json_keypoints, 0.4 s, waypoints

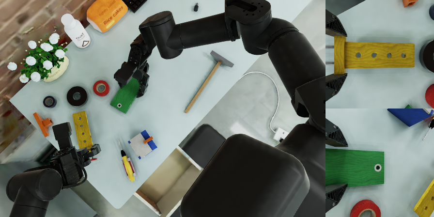R 460 -61 16, -11 49 -87, 98 22 0, 70. L 409 213 42, 19 -13 -97, -51 -86 1, 70. Camera 199 22 998, 11 -12 -99, -73 -69 0
{"right": {"points": [473.0, -119.3, 120.1, 416.3, -70.8, 15.9, 504.2, -51.0, 16.2]}, "left": {"points": [385.6, 228.8, 158.5, 386.0, 174.5, 42.4, 431.8, 251.9, 41.3]}}

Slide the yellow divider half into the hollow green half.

{"right": {"points": [473.0, -119.3, 120.1, 436.2, -66.3, 16.0, 484.3, -55.5, 16.2]}, "left": {"points": [388.3, 232.8, 161.9, 389.1, 193.8, 45.8, 425.5, 226.3, 45.4]}}
